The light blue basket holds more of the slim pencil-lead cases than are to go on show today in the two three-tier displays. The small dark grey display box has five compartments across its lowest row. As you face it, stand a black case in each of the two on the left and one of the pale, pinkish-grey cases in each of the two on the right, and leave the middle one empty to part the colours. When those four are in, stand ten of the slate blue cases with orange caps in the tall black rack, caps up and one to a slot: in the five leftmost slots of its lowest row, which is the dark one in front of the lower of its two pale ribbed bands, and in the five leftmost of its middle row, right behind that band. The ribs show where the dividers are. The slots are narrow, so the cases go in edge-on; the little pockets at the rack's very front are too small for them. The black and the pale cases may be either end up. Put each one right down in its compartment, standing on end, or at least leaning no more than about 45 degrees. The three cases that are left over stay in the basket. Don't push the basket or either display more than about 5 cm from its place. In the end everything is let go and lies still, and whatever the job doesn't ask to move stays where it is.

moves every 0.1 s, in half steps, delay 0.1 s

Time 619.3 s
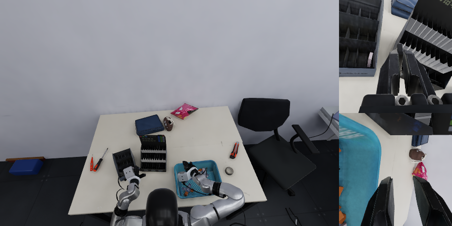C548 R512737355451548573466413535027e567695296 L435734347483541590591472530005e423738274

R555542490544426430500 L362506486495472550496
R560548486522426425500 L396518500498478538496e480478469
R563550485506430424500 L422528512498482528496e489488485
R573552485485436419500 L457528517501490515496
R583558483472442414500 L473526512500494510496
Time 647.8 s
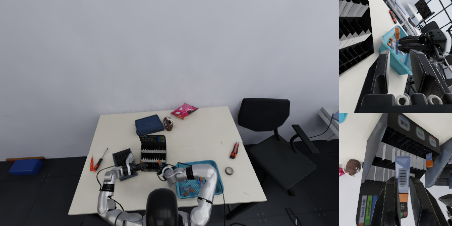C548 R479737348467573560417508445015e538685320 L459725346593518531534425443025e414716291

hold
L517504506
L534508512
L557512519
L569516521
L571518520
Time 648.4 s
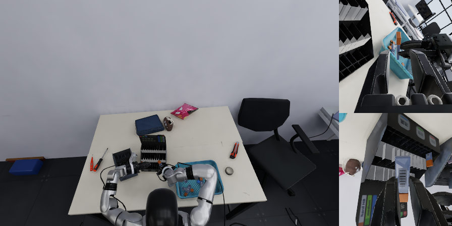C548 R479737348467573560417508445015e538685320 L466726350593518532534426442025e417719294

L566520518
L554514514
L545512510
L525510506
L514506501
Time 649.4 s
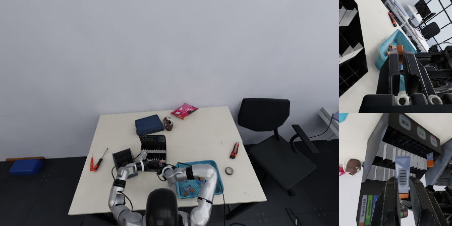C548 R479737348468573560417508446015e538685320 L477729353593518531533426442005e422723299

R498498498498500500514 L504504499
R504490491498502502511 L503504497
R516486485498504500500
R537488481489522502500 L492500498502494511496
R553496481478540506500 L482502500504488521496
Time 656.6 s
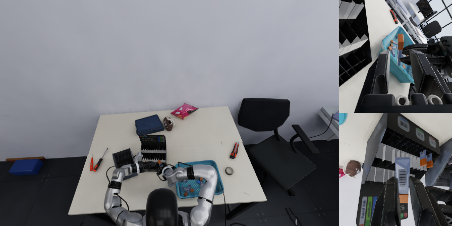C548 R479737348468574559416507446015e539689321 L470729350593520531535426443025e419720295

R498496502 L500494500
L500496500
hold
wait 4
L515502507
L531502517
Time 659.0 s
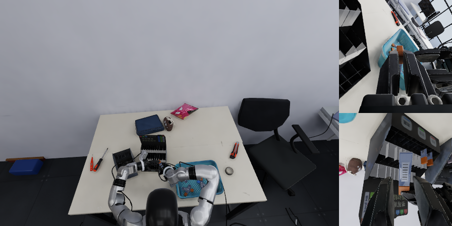C548 R484735346470576558418511444027e541687319 L476730354591525534541429443005e422722298

R584564473456484456500 L465506503516466557495
R594580480444488455500 L457506501525452565495
R598582480438494456500 L453504500533444566495
R600578483437500462500 L449500501540432560495
R594572480437504468500 L446494505546424553495
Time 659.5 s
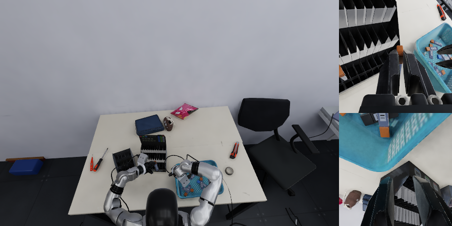C548 R502748341493597523428511432027e543686318 L467734355552552568585470457005e419724293

R579556484452506477500e489536512 L450498512544426540495
R562540489467506483500e492532510 L457504519540432531495
R532520495483504492500 L467520530526452520495
R513506499493502496500 L478530534517470514495
R507504497 L483530531508482508495
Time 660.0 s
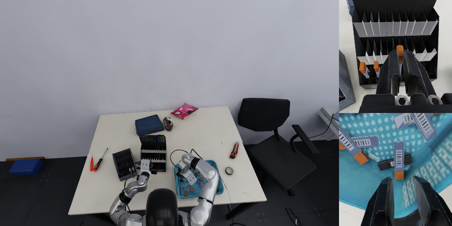C548 R513755339503600501426503433027e541690320 L461736360508538592600495493005e424732291

R505504495 L491528525503490505495
R505504495 L493518513
R505504495 L496512507
R503504497 L498504502
R503502497
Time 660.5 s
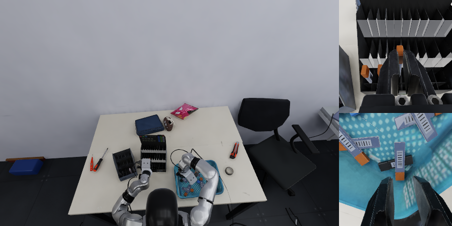C548 R513756339503600501426503433027e541690320 L459740363504538593600497497005e426734291

hold
hold
hold
hold
hold
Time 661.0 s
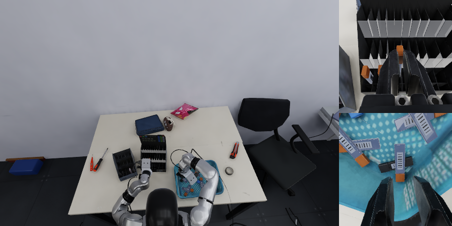C548 R514756339504600500426503433027e541691320 L459739363504537593600498497005e426734291

R500518500 L502506500
R502534498 L504510501
R502548502 L502518500
R499548506 L500524500
R496540507 L500524500
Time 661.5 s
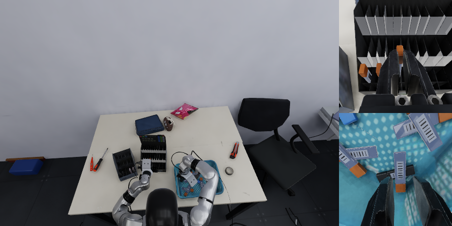C548 R514764337504600498426501433027e541694320 L460742363504537593600498497005e426735290

R498528510 L500524500
R498514510 L500514500
R498506508 L500506502
R497500505
R497500505
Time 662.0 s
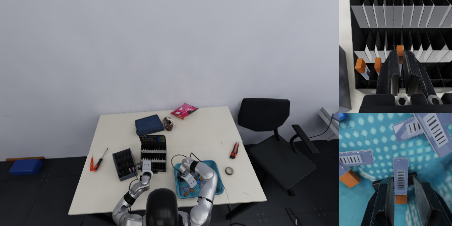C548 R514767338504600499426502433027e540697321 L460745363503538593600498497005e426736289

R497500505
R497500505
R499500504
hold
hold
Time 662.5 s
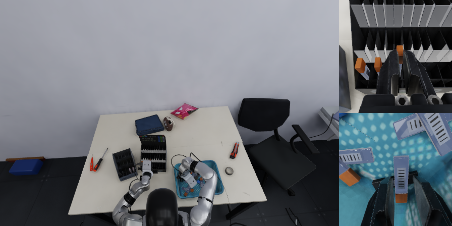C548 R514767338504600500426502433027e540698321 L460745363503538593600498497005e427736289

hold
hold
L500512500
L500526500
R500500500500500500473 L498536500
R500500500500500500473 L497540497
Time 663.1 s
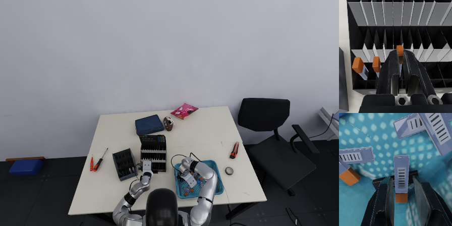C548 R514767338504600500426503433015e540698321 L460748363504537593600497497005e427736288

R500500500500500500486 L497526497500498502514
R500500500500500500486 L498516498500500502510
R500500500500500500486 L500508498500500500507
L498506498
R500490500 L497500493
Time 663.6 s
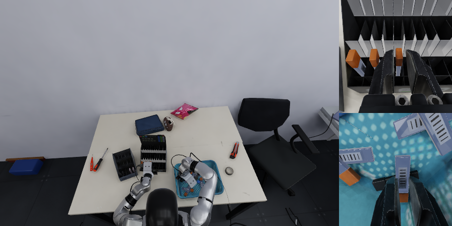C548 R514767338504600500426503433015e540697321 L460751363503536593600498497015e427737286

R500482500 L499496487
R500454500 L500480473496502499500
R498434498 L498466463496504501500
R489420495502498502490 L507452460485524495511
R481422494505498505490 L518448463474542486511
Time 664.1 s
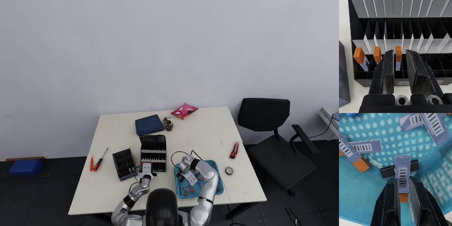C548 R514757340504600503425504433015e541691320 L460746358507539592600498494019e424734286

R453420500521496515490 L529448469462562469506
R431418507536494522490 L540450476454574455500
R402430516552498534490 L535454481456574439500
R388442517561502542490 L531456482456568429500
R376454522563512550490 L524458483464560423500
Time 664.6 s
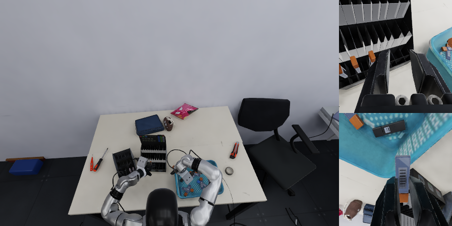C548 R499742343487594530426511434015e542685318 L468735353564549560577459451025e417722290

R374458526562518554490 L519456486470554420500
R398466525546518545490e475552523 L510472490481540437500
R430468520532514533490e478544518 L506480493485528454500
R466474515519508518490 L498488498493514476500
R483480511510504510490 L498492502499504487500
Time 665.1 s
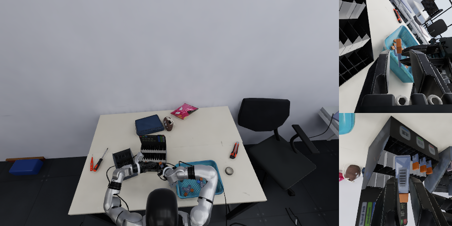C548 R480738348469575559417508445015e540692321 L471729350593521531536426443025e418720295

R495490503505500505490 L498494502
R496494501 L500492502
R496494501 L498492502
R496494501 L498492500
R496496499 L498492502
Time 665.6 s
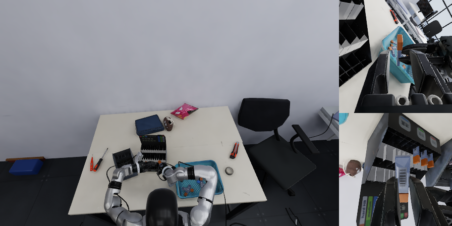C548 R479737348468573560416508446015e540693321 L471728350593520531535426442025e419720296

L498494502
L498496502
hold
hold
hold
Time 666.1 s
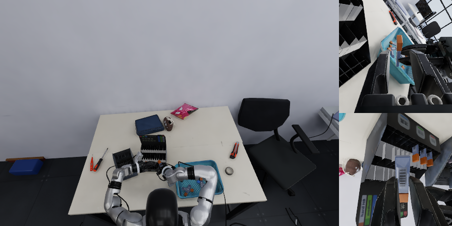C548 R479737348467573560417507445015e540693321 L471728350593519531534426443025e419721296

L517502508
L532504513
L542506515
L538510512
L523508507
L511506505
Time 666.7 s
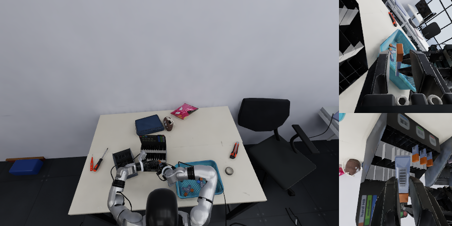C548 R479737348467573560417507445015e540693321 L477729353593518531534425443025e422722298

L506504501500500502475
L506502501500500502475
L506502499500502502488
L504502501500500502495
R500498500500500500514 L504504499500500502495
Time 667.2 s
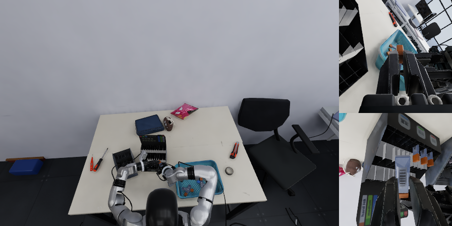C548 R479737348468573560416508446016e540692321 L477729353593519532534425443005e422722299

R500498498500500500514 L502504498500500502495
R508490492498502502511
R516482485496506501500
R537486481481526512500 L492498498502496509496
R551494480469544522500 L484498501504490517496
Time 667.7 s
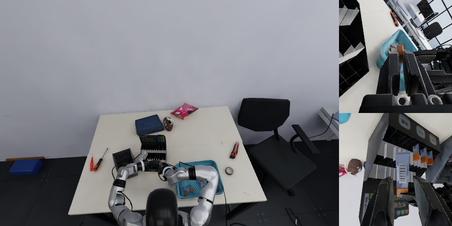C548 R481735347468574560414504449027e543693319 L477729353592521532536426443005e421722298

R564512489456564531500 L460496504511476535496
R562524495454572535500 L443494508516464549496
R563530501454582535500 L431490507524452558496
R567530504454586535500 L429488507528446559496
R569530503456592533500 L433484508533440556496
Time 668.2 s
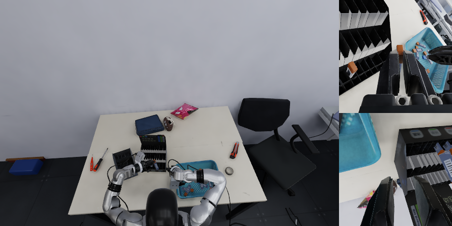C548 R495739345478585548404473505027e551697315 L466731354567546558574454451005e417720293

R571530503459596530500 L436480511536436551496
R569530503460598526500 L439480509536438543496
R573530504460600524500 L437482509535440536496e509530486
R575532504461602520500 L440488512529450527496e511532488
R577534504460602516500 L440494514522458519496
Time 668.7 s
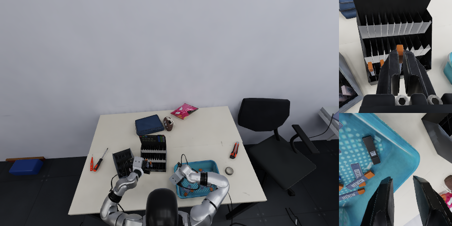C548 R509746346490594532440469574027e554702312 L455729356522544587598489481005e416724287

R577536504461600512500 L451512518515470514496
R579536503461596510500 L469528522510480508496
R582538501460594506500 L482544525507486508496
R584538502458594505500 L488554528505490507496
R567532500467574503500e495492505 L491546523503492505496
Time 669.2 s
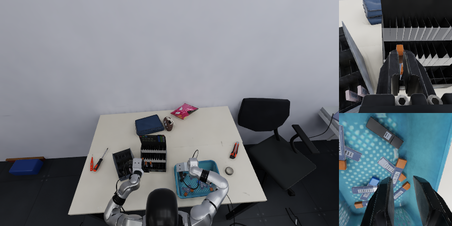C548 R525754348498600508506493600027e554704312 L449735361507538592600495495005e419729286

R551524499475556503500e497488505 L491534514501494504496
R528514494484528501500 L492518507501496504496
R515508495492514500500 L493512503
R507502497 L494506501
L494506501
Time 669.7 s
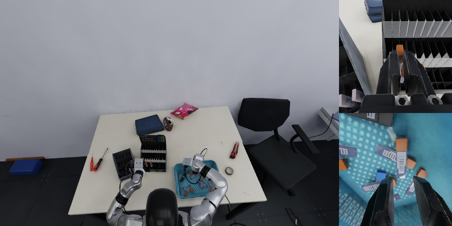C548 R532757348498600497530503595027e553704313 L449739363505537593600497496005e420732286

L494506501
L494506501
L496504499
hold
hold
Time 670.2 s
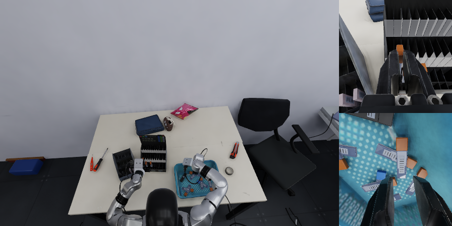C548 R532757348498600497530503595027e553704313 L448740363504537593600498497005e421732285

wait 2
R500516502 L500504502
R500534502 L502508502
R500546502 L500516502
R499546504 L500524502
R499538504 L498526502
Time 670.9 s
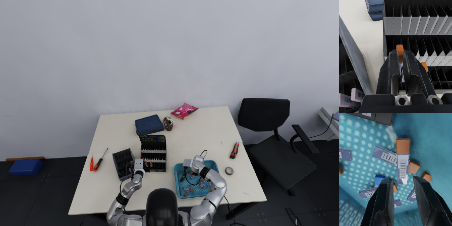C548 R532763348498600497531504595027e553707313 L448742363503537593600498497005e421733285

R499530504 L500522500
R500518502 L498514500
R498508502 L500506500
hold
hold
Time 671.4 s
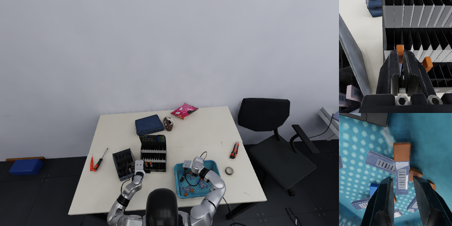C548 R532767348498600497531504595027e552710313 L448745363503537593600498497005e421734283

hold
L500512500
R500502500 L498526500
R500502500500500500473 L498524500500500500514
R500502500500500500473 L500512502500500500510
R500502500500500500486 L502502502500500500507
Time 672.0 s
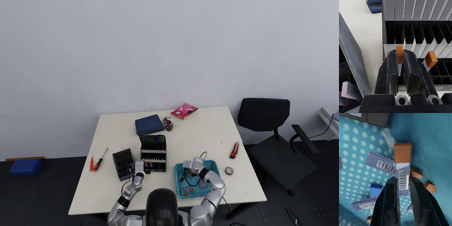C548 R532767348498600497531504595015e552710313 L448748363503537593600498498015e422735282

R502502500500500500486
R502500500500500500486 L501494496
L501490494
R500492498 L502478482
R500482498 L500468471
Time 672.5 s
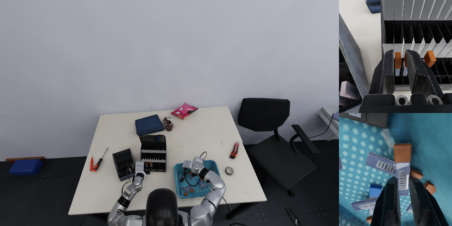C548 R532767349498600497531503595015e552709313 L448748362503538593600498498015e422735282

R487458501501498504490 L514456462501502486511
R472438504502496509490 L532450458500504471511
R440432503504494519490 L555452463498506451506
R411434503506492530490 L572458469498506436500
R389434504508488541490 L590462472494508423500
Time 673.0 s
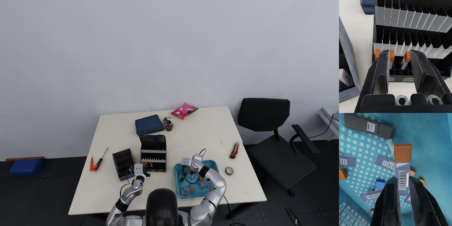C548 R524756350490599500528503596015e551706315 L457739354514536592596473496025e423736279

R378432506508486547490 L596460472492510416500
R377432508510488549490 L599460470490514416500
R381430509510488549490 L597460470491514420500
R386430508510490549490e468498518 L575472475492512441500
R388430508508492549490e464500517 L558482478492512459500
